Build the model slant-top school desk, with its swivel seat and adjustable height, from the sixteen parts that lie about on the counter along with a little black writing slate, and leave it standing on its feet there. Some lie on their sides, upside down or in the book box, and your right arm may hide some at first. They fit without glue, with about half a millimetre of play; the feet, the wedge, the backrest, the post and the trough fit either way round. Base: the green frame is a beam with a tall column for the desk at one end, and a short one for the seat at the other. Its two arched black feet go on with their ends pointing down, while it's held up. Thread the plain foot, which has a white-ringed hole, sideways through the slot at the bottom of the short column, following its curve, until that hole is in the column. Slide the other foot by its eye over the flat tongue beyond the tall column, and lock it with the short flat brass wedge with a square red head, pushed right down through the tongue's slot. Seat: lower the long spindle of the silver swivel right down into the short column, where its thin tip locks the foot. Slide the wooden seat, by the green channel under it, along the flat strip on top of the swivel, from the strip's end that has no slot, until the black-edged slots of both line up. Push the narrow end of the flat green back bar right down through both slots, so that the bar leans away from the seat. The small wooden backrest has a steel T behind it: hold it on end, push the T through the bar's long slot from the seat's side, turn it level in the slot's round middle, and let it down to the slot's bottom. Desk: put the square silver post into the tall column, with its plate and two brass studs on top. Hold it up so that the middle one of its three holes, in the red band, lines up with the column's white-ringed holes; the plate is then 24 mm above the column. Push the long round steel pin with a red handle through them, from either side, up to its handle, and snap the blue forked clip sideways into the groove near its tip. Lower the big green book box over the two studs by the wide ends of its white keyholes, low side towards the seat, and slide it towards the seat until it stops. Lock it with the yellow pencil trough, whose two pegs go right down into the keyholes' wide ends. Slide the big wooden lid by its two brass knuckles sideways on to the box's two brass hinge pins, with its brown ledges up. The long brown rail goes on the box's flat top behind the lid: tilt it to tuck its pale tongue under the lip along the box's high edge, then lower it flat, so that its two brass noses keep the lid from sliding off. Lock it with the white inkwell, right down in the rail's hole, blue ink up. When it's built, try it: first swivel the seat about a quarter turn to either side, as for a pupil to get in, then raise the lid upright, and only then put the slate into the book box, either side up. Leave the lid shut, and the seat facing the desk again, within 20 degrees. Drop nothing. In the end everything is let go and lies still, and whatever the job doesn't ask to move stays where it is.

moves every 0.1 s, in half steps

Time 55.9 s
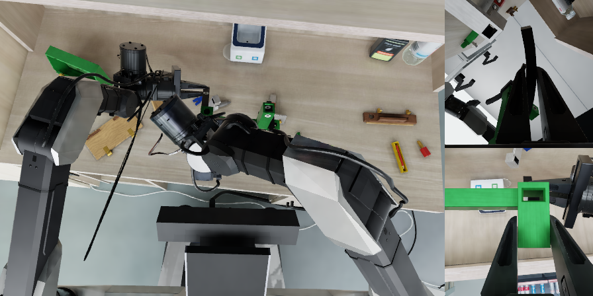C576 R490659305498580560401492506026 L491679329596527508512437577008

L510488497506504498494
L510488495506504498493
L508488498
L506492498
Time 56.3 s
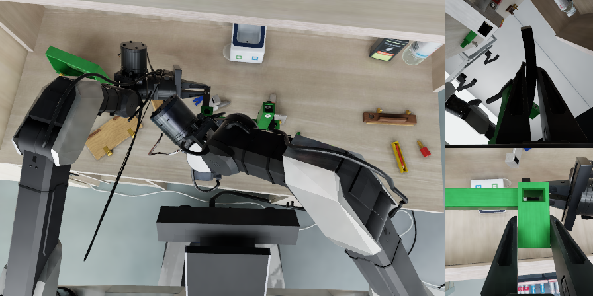C576 R490659305498580560401492506026 L492678329596526507512436576008

L506492498
L504494498
L504494498
L504494498
L504496498
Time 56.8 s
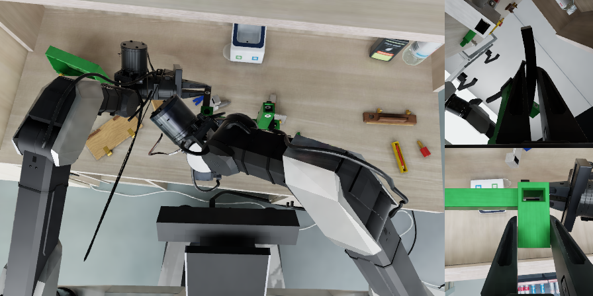C576 R490659305498580560401492506026 L492677328596526507512435575008

hold
hold
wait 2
L494502502
L488504505498496500494
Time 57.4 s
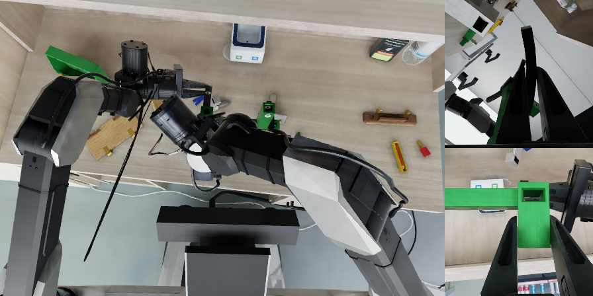C576 R490659305498580560401492506026 L493677328597525506512434574008

L490502501500496500494
L494498498506498500494
L498496492506500502494
L499494490508500502494
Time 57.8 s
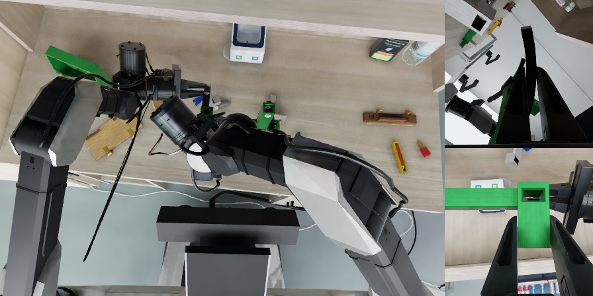C576 R490659305498580560400492506026 L492676328597525508512432573008

L500492492
L501492488506502498494
L503490484508502498494
L503490484506504498494
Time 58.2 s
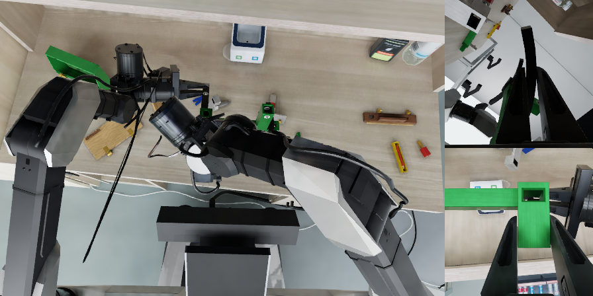C576 R489659304497580559400493505026 L491675328596525511511427568008

L505490480506504498494
R500498504 L507488478506506498494
R502498506 L500500500500500500494
R502498508 L500500500500500500494
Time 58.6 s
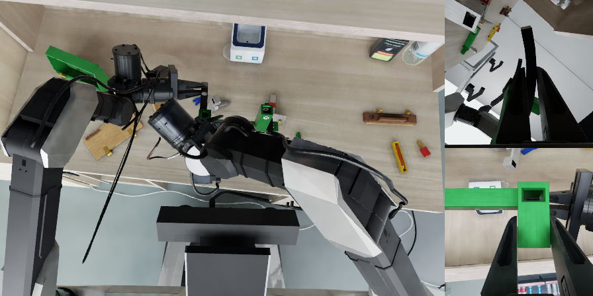C576 R489659303497581559400493505026 L490674327596524513510424564008

R504498508 L502502496
R504500504 L502502494
L502504492
L502504492
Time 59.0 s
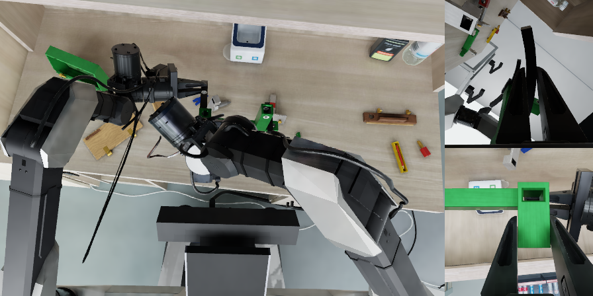C576 R489659304497580560400492505026 L490673328596524514510424564008

L502504492
L505508490490504499494
L509514487484504499494
L511516489480504499494
L512516491482504499494
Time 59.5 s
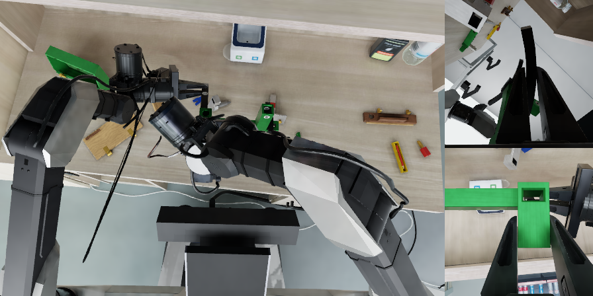C576 R489659304497580560400492506026 L491675328596526511510429570008

L512516491484504499494
L510516491484502501494
L510516493482502501494
L510516495484502501494
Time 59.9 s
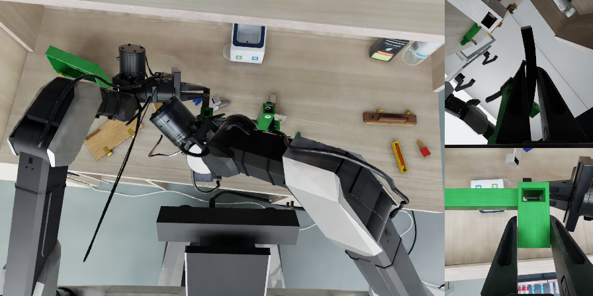C576 R490659304498580560400493506026 L492678327596527508511438577008

R496498498 L510514495490502501494
R496498498 L506508496
R496500498 L504504498
R496500498 L504504498
R496500498 L504504498
R496500498 L504504498
R496500498 L504502498
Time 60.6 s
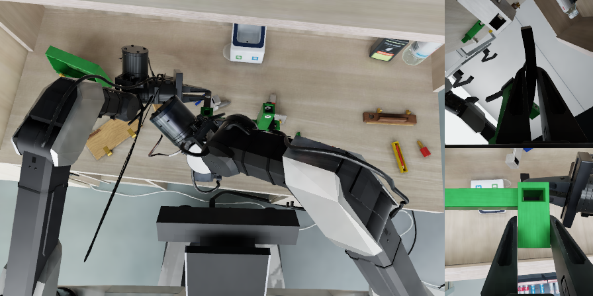C576 R490659304498580560400493506026 L492679326596527506512440579008

hold
hold
hold
L496500506506498500494
L493498510510498499494
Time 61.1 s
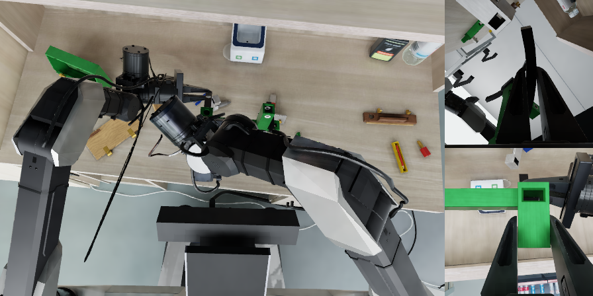C576 R489659304498580560400492506026 L493679326596526506512439578008

L491494515514496499494
L491496513510496501494
L492492504510498499494
L494486500514500499494
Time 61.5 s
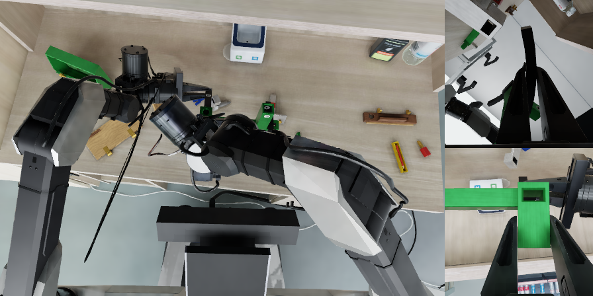C576 R489659304497580560401492506026 L492678327596526509511433574008

L496486500510500499494
L498486496508500498494
L500484492508500498494
L499482486508502498494
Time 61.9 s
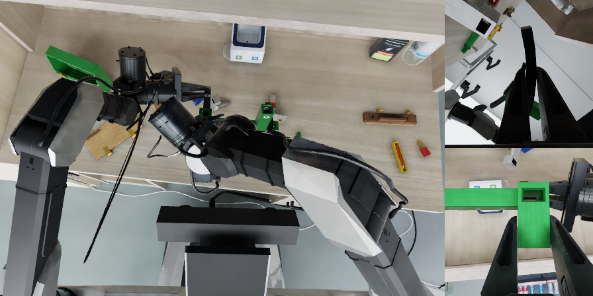C576 R489659304497580560400492505026 L492677327596526512510430570008

L501484488506504498494
R502500504 L503482486508504498494
R504500506 L505480482510504495494
R504500508 L500500500500500500494
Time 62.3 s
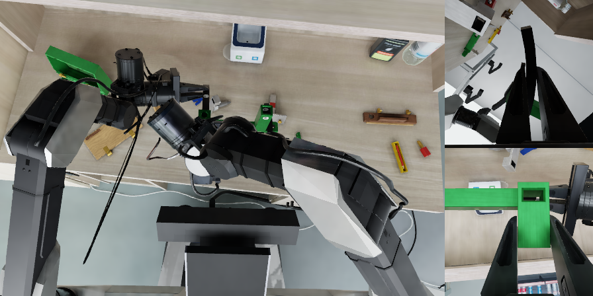C576 R488659303496581559400492504026 L491676327596525514510426566008

R505500510 L500500500500500500494
R505500510
R502500506 L500494496
R502498504 L500496494
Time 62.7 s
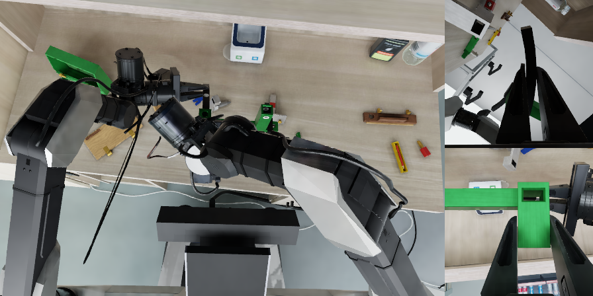C576 R489660304497580559400492505026 L491676328595526515510425566008

R502498504 L502496494
R502498504 L502496494
R502498504 L500498500
R502498502 L498500504
L498498506
L496500508498502498494
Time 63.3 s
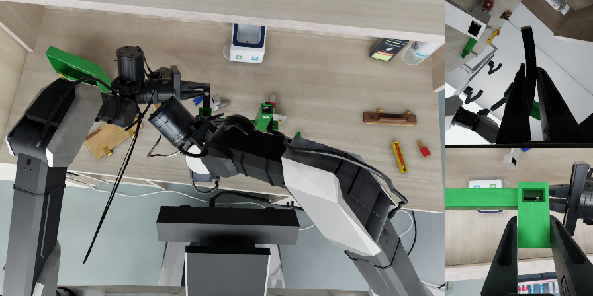C576 R489659304497580560400492506026 L492676328596525514510425566008

L497502512496502498494
L499500510490502499494
L498500508486504497494
R498500496 L496498508490502497494
